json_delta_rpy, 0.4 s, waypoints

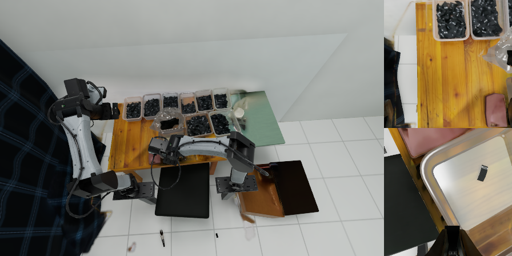R 144 54 588, 30 13 -95, 92 -32 24, 11. L 275 316 799, 51 3 -86, 2 -100 -3, 98. Camera -178 -47 1428, 49 -1 -87, -6 -100 -2

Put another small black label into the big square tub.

{"right": {"position": {"x": 75.1, "y": -1.2, "z": -13.4}, "rotation": {"roll": 0.6, "pitch": 9.8, "yaw": -0.6}, "grip": 0.06}, "left": {"position": {"x": 0.0, "y": -0.1, "z": 0.1}}}
